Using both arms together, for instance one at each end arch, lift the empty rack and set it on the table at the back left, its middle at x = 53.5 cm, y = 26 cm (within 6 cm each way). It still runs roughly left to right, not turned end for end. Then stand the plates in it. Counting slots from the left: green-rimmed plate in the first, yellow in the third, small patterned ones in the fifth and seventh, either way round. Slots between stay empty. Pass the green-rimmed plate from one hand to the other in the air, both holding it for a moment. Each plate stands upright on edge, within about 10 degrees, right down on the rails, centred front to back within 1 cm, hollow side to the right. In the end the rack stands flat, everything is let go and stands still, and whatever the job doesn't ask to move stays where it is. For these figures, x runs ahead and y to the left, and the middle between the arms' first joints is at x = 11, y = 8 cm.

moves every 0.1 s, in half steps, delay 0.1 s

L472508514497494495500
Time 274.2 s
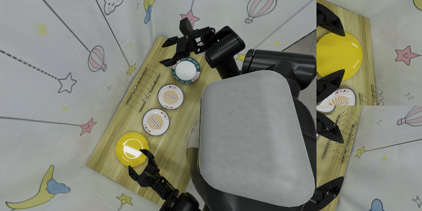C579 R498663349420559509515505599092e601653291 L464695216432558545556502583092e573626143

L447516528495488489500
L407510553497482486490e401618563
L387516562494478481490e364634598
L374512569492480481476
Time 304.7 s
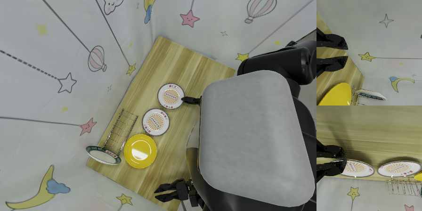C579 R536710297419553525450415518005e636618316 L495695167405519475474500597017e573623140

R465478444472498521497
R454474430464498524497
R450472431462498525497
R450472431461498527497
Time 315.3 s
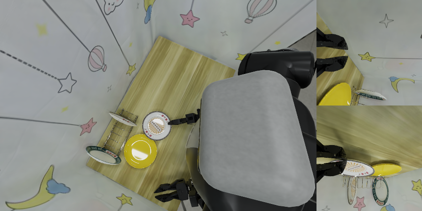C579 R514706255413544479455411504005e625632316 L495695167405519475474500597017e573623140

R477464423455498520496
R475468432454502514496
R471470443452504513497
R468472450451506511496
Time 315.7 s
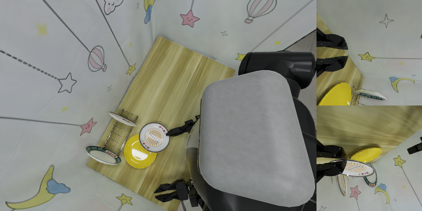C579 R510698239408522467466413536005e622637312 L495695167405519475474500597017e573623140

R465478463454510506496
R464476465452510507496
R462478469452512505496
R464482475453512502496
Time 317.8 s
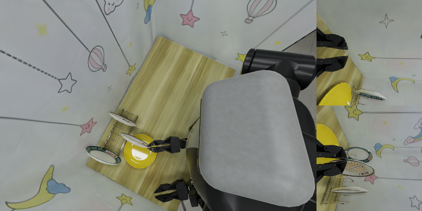C579 R483686228401497490490496599005e601653287 L495695167405519475474500597017e573623140

R445494529495502495497e474508520
R445496529496500493497e472508523
R446492524497498495497
R446494526497500495496
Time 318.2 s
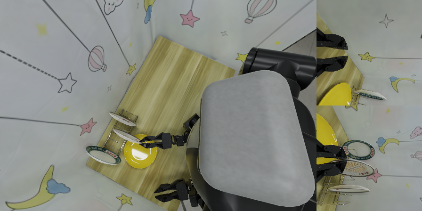C579 R471686234401503490490500600005e597654290 L495695167405519475474500597017e573623140

R447496528497502495497
R444492527495502495497
R451502521497500495496e465508516
R459510517497500497496e461508519
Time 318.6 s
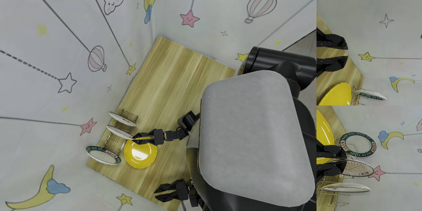C579 R461687239401508490491504599005e592655291 L495695167405519475474500597017e573623140

R472518510
R481526506500500498497
R488516501
R494506501
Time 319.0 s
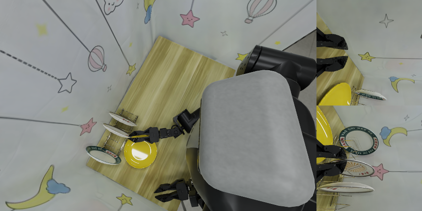C579 R456690240401509490491505599005e588656292 L495695167405519475474500597017e573623140

R498504500500500500515
R498504500500500500515
R498502500502500500512
R498502500500500500505
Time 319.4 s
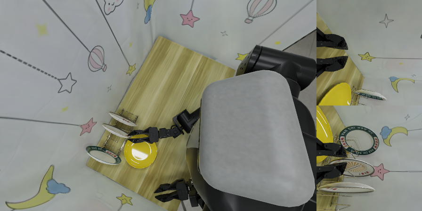C579 R456691240401509490491505599015e587656292 L495695167405519475474500597017e573623140

hold
hold
hold
hold
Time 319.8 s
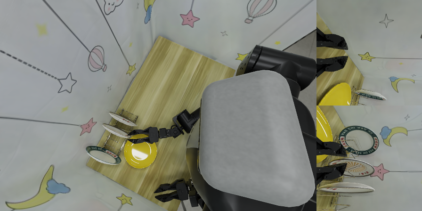C579 R456691240401509490491505599018e589656293 L495695167405519475474500597017e573623140

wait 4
R530496504502500500500
R559494505
R566502500519488502500
R556504496536478504500
R543502499540474505500
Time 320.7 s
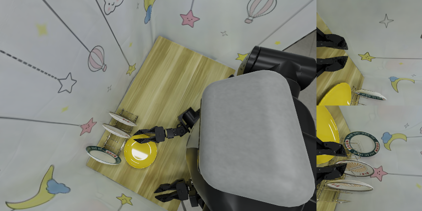C579 R467691240402510484483491598018e594654300 L495695167405519475474500597017e573623140

R534500495540474505500
R530502495541474507500
R529502493541474507500
R530506495543474507500
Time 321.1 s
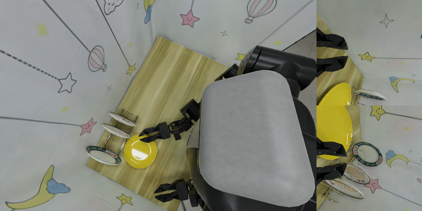C579 R474693239406513468466461586018e596651312 L495695167405519475474500597017e573623140

R530504495541474507500
R528508498540476505500
R528508496541476507500
R527508494541474507500
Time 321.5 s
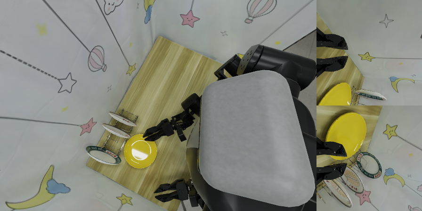C579 R479695238412520458455439565018e596647320 L495695167405519475474500597017e573623140

R528512496540474505500
R526512498541476507500
R526514498541476507500
R526516496541474507500
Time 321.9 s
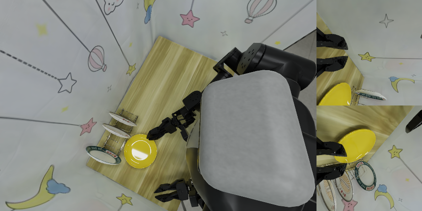C579 R486699237420532449448420530018e594644327 L495695167405519475474500597017e573623140

R524516497541474507500
R524518499541476507500e495492513
R524518499541476507500e496494509
R522522499541478507500
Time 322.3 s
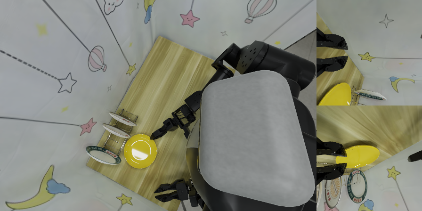C579 R491703236428545446450413494018e592642331 L495695167405519475474500597017e573623140

R520522500541478507500
R518516498530482506505
R512510497522486505505
R506506501511492502500
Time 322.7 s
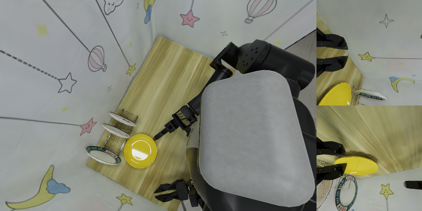C579 R494708236433554449457416467021e590642332 L495695167405519475474500597017e573623140

hold
hold
hold
hold
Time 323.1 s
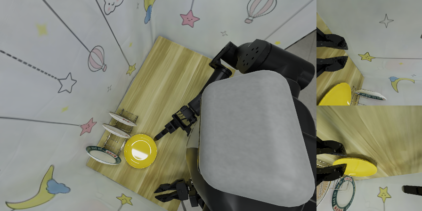C579 R495708236434555449457416466022e588643331 L495695167405519475474500597017e573623140

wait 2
R487510489
R472522477
R467526472
R468526476
R485516489500500500478
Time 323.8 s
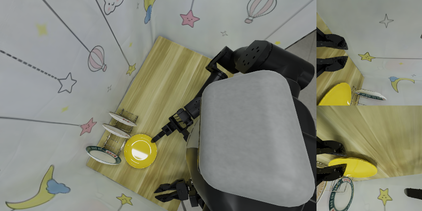C579 R489712232434555449457416466022e585645328 L495695167405519475474500597017e573623140

R500506500500500500478
R508504498500500500486
R510502492
R515488484
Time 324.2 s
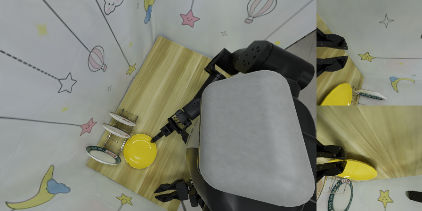C579 R489713232434555449457416466004e585646327 L495695167405519475474500597017e573623140

R518472480
R513476483
R507492492
hold
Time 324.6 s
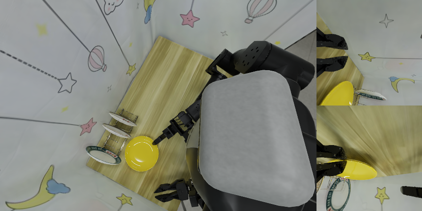C579 R492710229434554449457416466004e586646326 L495695167405519475474500597017e573623140

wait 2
R506488489490504500497
R514478479477506499497
R521468467465508498497
R521464465456512497497
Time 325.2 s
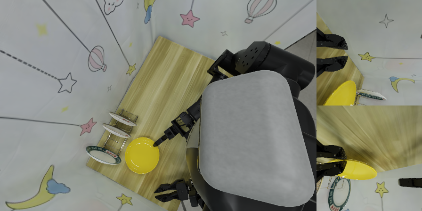C579 R494706225432546444456412481004e589646325 L495695167405519475474500597017e573623140

R519464465454516498497
R516470470456516495497
R510472469454516496497
R504472470454518498497
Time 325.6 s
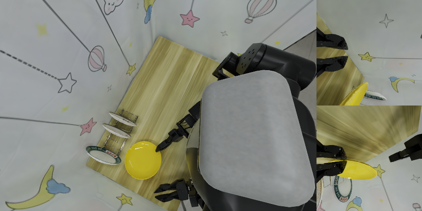C579 R497697218426527439454413518004e594647321 L495695167405519475474500597017e573623140

R500478473456520495497
R498478474457520493497
R493480477458520495497
R491480479456520495497
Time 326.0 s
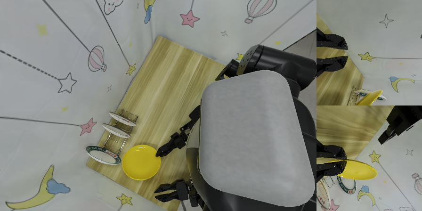C579 R496692213417510444457426551004e597650313 L495695167405519475474500597017e573623140

R488486482457522493497
R484486483457522493497
R482488484457522493497
R479492486459524493497
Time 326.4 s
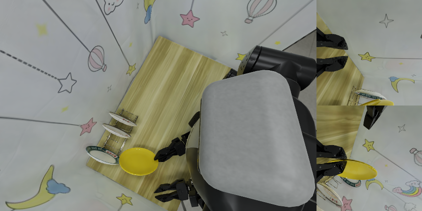C579 R493688210410498457464448578004e596653302 L495695167405519475474500597017e573623140

R477492487459524493497
R475492487457522491497
R472496492459522491497
R472498492461524492497
